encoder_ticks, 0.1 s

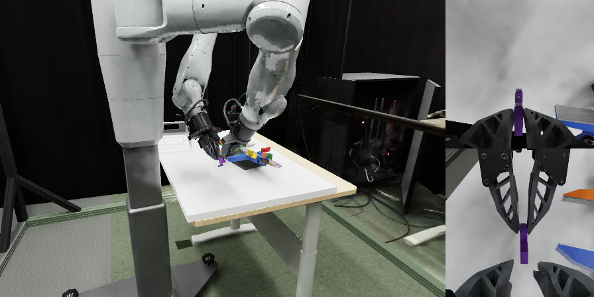R joints 1 -46 -39 -108 41 3 35, 263 -33 95, -25 55 -80, 91 42 0, 23. L joints -17 -85 80 -129 82 31 -30, 239 17 73, 26 -55 -80, 90 43 0, 7. Camera -75 -883 422, 33 89 -32, 94 -35 0
2058,1525,1602,814,2518,2083,2442,23,1851,1085,2957,581,2986,2398,1705,7

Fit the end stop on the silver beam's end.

2034,1492,1604,824,2518,2097,2416,22,1851,1085,2956,582,2985,2398,1704,0
